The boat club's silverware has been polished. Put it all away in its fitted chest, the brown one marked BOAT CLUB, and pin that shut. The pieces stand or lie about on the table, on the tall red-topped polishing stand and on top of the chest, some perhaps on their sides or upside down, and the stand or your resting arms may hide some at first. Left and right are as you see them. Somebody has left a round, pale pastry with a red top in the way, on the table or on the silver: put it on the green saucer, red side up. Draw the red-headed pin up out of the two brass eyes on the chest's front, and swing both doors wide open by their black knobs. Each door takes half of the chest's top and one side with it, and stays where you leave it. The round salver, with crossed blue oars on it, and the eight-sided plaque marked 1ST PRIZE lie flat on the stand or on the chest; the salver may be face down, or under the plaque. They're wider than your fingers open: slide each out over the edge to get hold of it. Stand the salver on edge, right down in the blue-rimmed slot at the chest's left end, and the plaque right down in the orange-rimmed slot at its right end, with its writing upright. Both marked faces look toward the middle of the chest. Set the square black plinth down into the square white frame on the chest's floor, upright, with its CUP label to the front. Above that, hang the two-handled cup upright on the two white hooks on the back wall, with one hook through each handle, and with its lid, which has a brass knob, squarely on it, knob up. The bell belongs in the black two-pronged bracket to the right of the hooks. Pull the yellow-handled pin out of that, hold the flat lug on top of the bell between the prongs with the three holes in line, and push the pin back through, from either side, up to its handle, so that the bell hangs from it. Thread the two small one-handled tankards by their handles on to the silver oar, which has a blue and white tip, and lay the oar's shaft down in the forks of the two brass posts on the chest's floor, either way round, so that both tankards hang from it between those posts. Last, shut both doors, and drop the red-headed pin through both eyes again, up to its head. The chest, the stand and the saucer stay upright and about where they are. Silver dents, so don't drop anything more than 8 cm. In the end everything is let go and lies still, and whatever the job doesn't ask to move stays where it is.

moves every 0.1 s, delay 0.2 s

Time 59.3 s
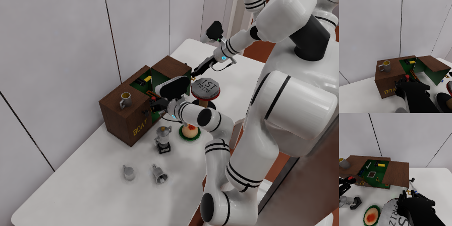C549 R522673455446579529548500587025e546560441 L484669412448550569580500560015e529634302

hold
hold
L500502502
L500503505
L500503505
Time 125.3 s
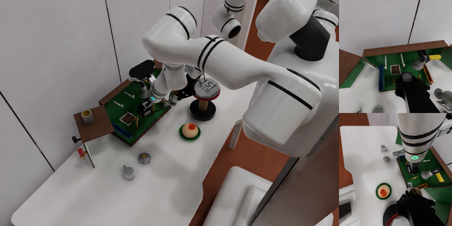C549 R506682427457590493441478578006e545554422 L470693423464587533569501573044e502573371

L488508506501494499490
L490510498501497499490
L488510493
L490508497
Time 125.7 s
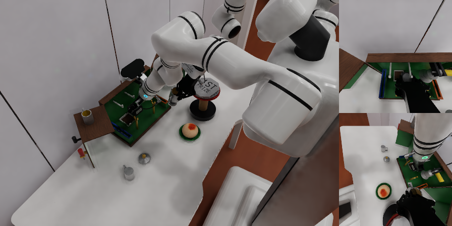C549 R506682427457590493441478578006e545554422 L461695424460586530561501579044e505577374

L493507498501498499490
L495505498
L495504498
L495504499
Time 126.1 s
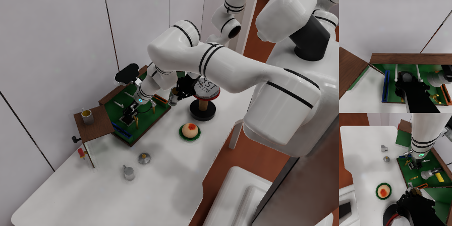C549 R506682427457590493441478578006e545554422 L458698423460587530560500580044e503581371

L494504499
L495504498
L497503498
hold
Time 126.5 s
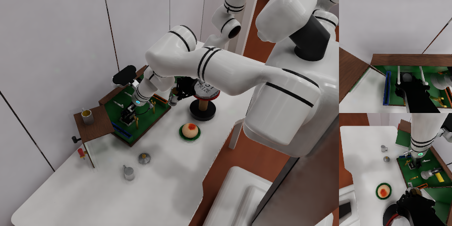C549 R506682427457590493441478578006e545554422 L456699422460587530560500580044e502583370

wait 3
L500501500
L500502500
L500502499
L501503499
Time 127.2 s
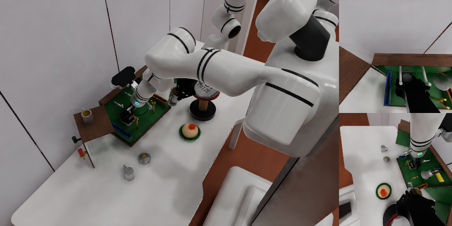C549 R506682427457590493441478578005e545554422 L455700422460586530560500580044e502584370

L501503499
L501504500
L499503500
L501504500
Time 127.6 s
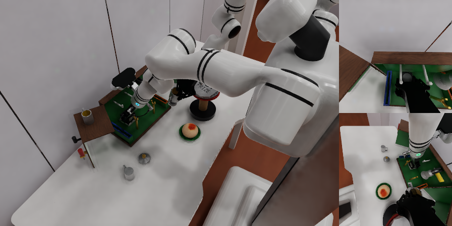C549 R506682427457590493441478578005e545554422 L455701422460586530560500580044e502585370

L501503500
hold
hold
hold
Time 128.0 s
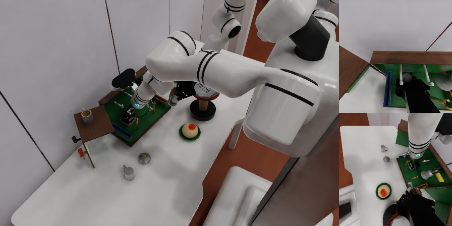C549 R506682427457590493441478578005e545554422 L455702422460586530560500580044e502586369

L501502500
L501503500
L501504500
L500505499
L500503499
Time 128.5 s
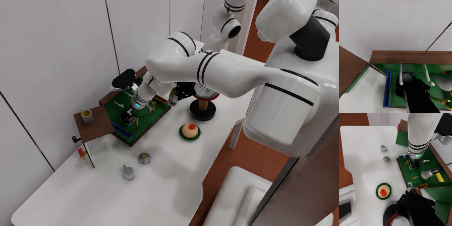C549 R506682427457590493441478578005e545554422 L455702422460586530560500580044e502586369

hold
hold
hold
R492489506496501501496 L501501500499499500514
R484477512493502502496 L501501500499499500510
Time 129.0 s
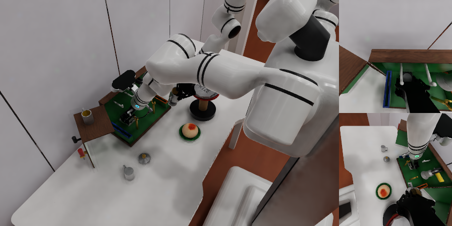C549 R506682427457590493441478578005e546553426 L455703422460586530560500580044e502587369

R478471520492504504496 L500500500500500500506
R486481514495503503496 L498499500
R483475520493504503496 L505486496
R480469513488503503496 L512474491
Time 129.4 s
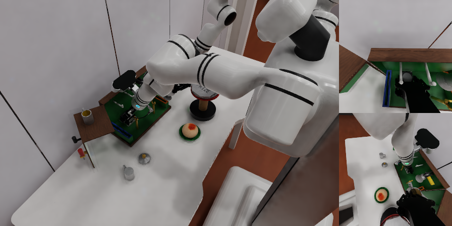C549 R500673431454588486444484581005e552549445 L456703422460587530559500580053e503585370

R480473531494505505496 L506477499500503502500
R484475542495507503496 L506470492499507502477
R480467530489506502496 L509459476499508500477
R485469517489506500496 L502462473500509502486
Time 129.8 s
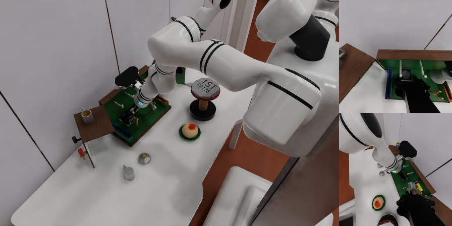C549 R490659434449582475444490582005e567554470 L462696417462588529560500580044e502575369

R496480498493501497496 L498474472500508502500
R490474483494497500496 L505486468499508500500
R493485491497499500496 L500490482500504501500
R500494481500497498496 L500501481500504500500
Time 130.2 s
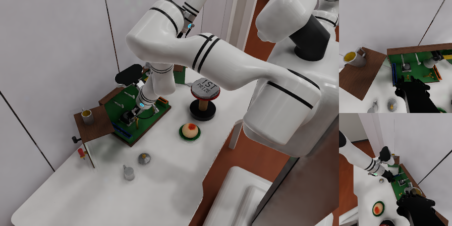C549 R484646436447578466446500584005e574561479 L466685405466588533571501570030e493564356

R502494469502494497496 L508509475500507500500
R501491461502492498496 L509514466499507500500
R501494475502495499496 L503508478499504500500
R503496476503495498496 L503510479499504500500
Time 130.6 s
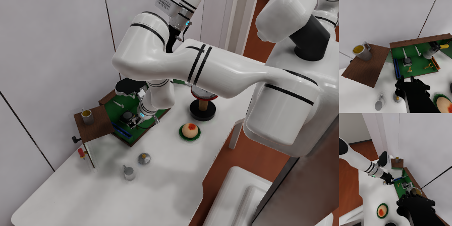C549 R484643426451580464441501581005e571558475 L470687395470588536577500564030e488565345

R504496470503494498496 L508514476500507500500
R503493461503492498496 L510519468499507499500
R503497475503495498496 L504511478499505500500
R501499475503495498496 L506511479499505500500
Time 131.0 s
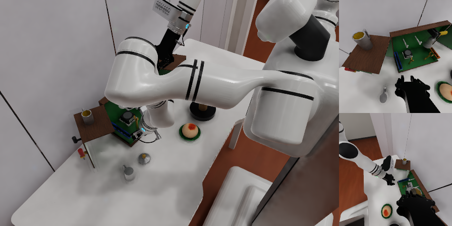C549 R486641415457583464435499576005e565554470 L473693385474589538582500557030e485570334

R501501470504494498496 L509515476499507499500
R501500461505493498496 L511519469499507499500
R501501474504495498496 L505511480500505500500
R494513486505498499496 L501505490
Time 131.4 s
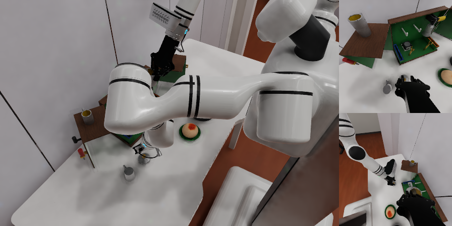C549 R486640403461586466430497571005e559551462 L477699376478589539587500548030e484575325

R486527494507500500496 L497500500
R486530490508499501496 L497499501e500498504
R486529497506501501496 L498499501
R486529505505502501496 L499499503
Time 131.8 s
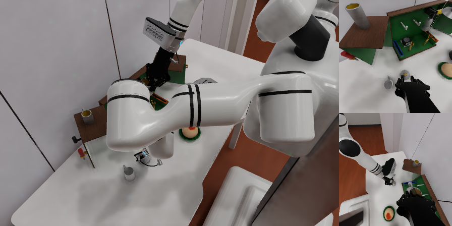C549 R481649400461588473430490570005e552553452 L477700373479590539588499548030e484577320

R485531511505504501496 L499499502
R491521505504502501496
R491520505504501501496
R486525509504503502496
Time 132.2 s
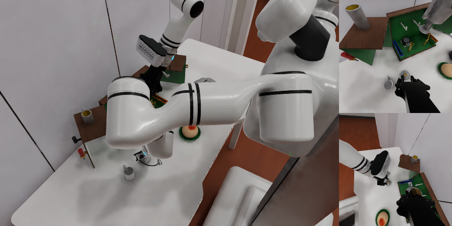C549 R476659403459589481433484572005e548559445 L478700374479590539588500547030e484577321

R487530511505504502496
R492522505503502501496
R493517503502501501496e496517493
R492516506503502501496
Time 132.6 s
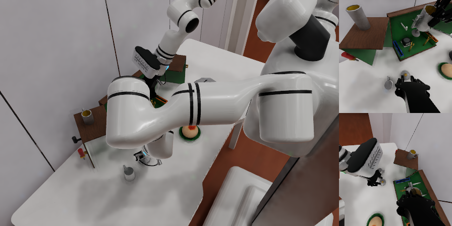C549 R470668407455589488437478574005e545565440 L477700374479590539588500547030e484577321

R495517505503501500496
R496514503502501500496
R497512504
R497510503501501500496
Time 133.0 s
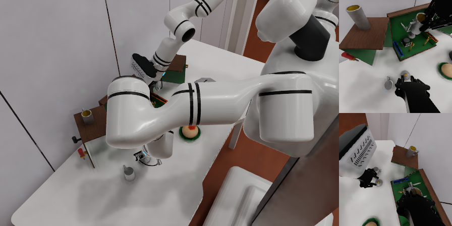C549 R466674410453588492439474575005e544570438 L477700374479590539588500547030e484577321

R498508502
R499508501501501500496
R499507502
R498507502502500500496
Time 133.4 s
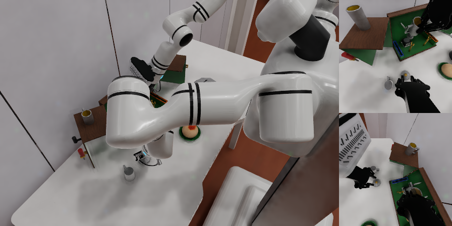C549 R465677411453588494440473575005e543573436 L477700374479590539588500547030e484577321

R498505502
R501504500
R501502500
hold
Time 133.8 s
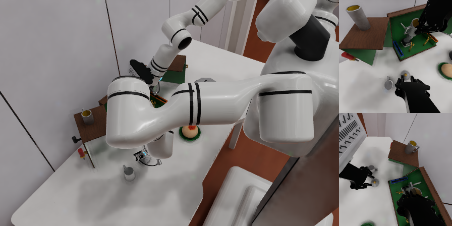C549 R464678411453588495440472575005e543575435 L477700374479590539588500547030e484577321

hold
R501502500
hold
hold
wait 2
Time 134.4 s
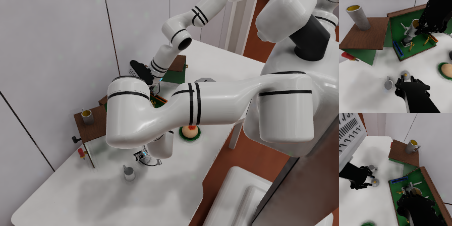C549 R464679411453588495440472575005e543576434 L477700374479590539588500547030e484577321

R499500502501500499496
R498500503503500498496
R497500502
R497501500
R496500502
R497501503
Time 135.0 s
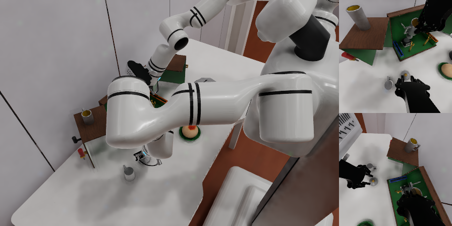C549 R463679413454589498439470574005e543577433 L477700374479590539588500547030e484577321

R496501502
R496501502
R496501502
R497501502
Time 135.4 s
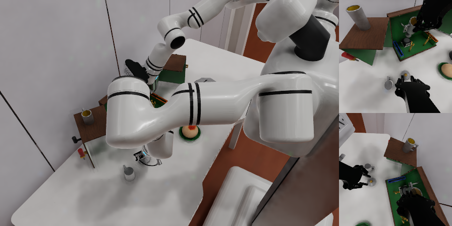C549 R461679415454589498439470574005e543579433 L477700374479590539588500547030e484577321

R497500502
R496500502
R498502501
R501505499
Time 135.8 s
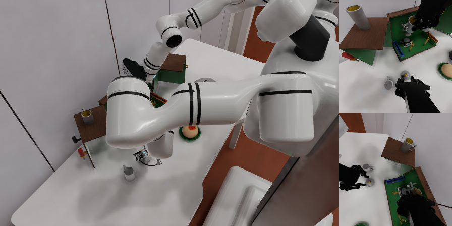C549 R459678416454589498439470574005e543582432 L477700374479590539588500547030e484577321

R501506498
R499505498
R500505498
R501505498
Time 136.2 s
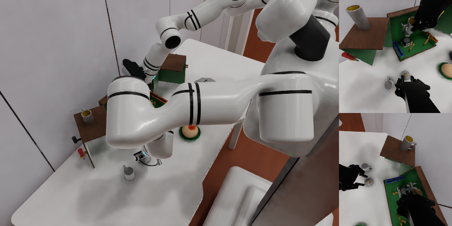C549 R459680416454589498440470574005e543584431 L477700374479590539588500547030e484577321

R500503499
hold
hold
hold
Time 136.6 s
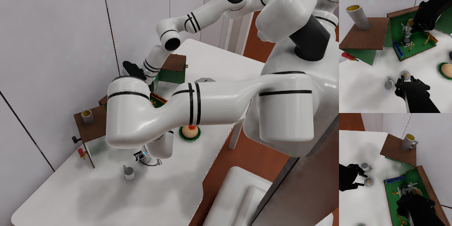C549 R459682416454589498440470574005e544585430 L477700374479590539588500547030e484578322

hold
R500500499499500500518 L498511505
R500500499500500500518 L495521510
R502485500500500500514 L501521510
R503470500 L504516507
R497472505 L503509504
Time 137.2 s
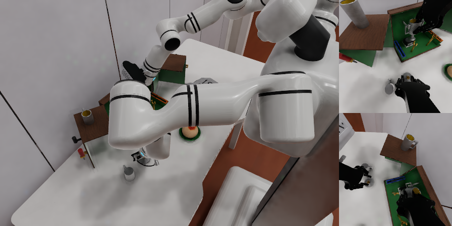C549 R461681415456590497439472574022e544582433 L475705376478589539588501547030e484581323

R506485510495496505500 L503504501500500499477
R519493512489492507500 L502502500500500499477
R521492524487494507500 L501494500500500500488
R519490525486495508500 L501486500500500500495
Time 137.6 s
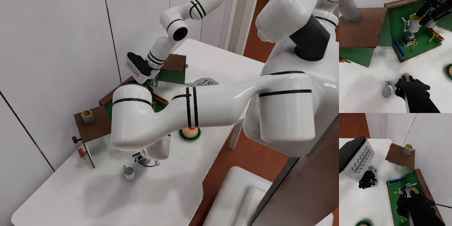C549 R465674415452586486435475572022e547575445 L475707377479590539588500547014e484583325

R525498524486501506509 L499482501500500500495
R529506526487509503509 L497482500500499500495
R521505517492506501505 L499488500
R516506513495509500494 L499495500
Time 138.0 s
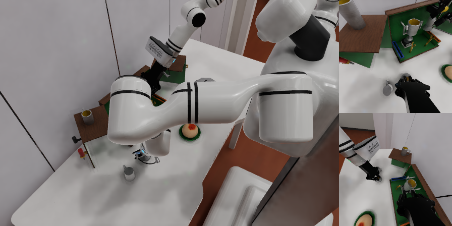C549 R475673423445578469437485576030e556573464 L476701377479590539588500547014e484579325

R517510512495516498494
R513506505499514499500e462460442
R501499499500516501500
R506507497501516498500
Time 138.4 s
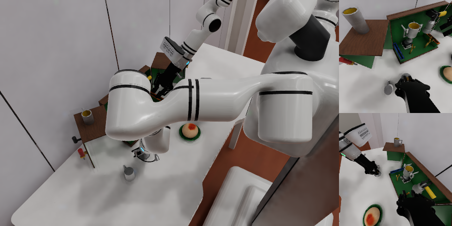C549 R483678430442578477453491588025e553567458 L475700377479590539588500548014e484577325

R509512499501516497500
R509512499501516497500
R510514500502517496500
R505508499501509498500
